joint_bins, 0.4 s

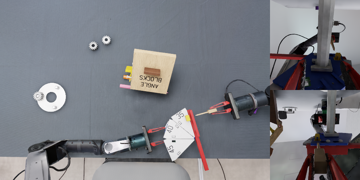R joints 5 112 -90 74 -74 57, 288 -309 145, -24 96 -17, -97 -24 0, 14. L joints 24 152 -60 149 15 98, 192 -108 102, 23 -97 0, 97 23 -1, 46. Camera 279 0 995, 11 1 -99, -2 -100 -1

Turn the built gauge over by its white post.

128 128 128 128 128 128 0 128 132 125 126 128 130 120
